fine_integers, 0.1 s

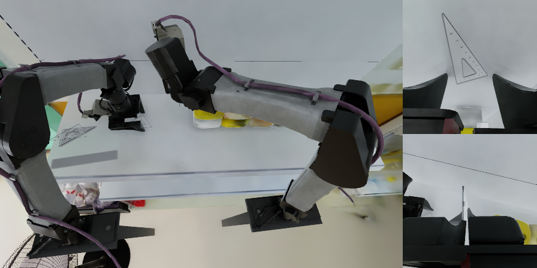R 390 9 196, 89 15 -43, 20 -98 6, 2. L 357 150 13, 0 -1 -100, 100 5 0, 79. Camera -32 -10 618, 46 -9 -88, -10 -99 5
38983,943,19576,-25937,-3088,-16479,168,35697,15031,1255,21579,22667,-118,7945

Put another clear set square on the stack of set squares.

39002,930,19578,-25943,-3074,-16495,0,35582,15084,1055,21697,22696,-177,7388
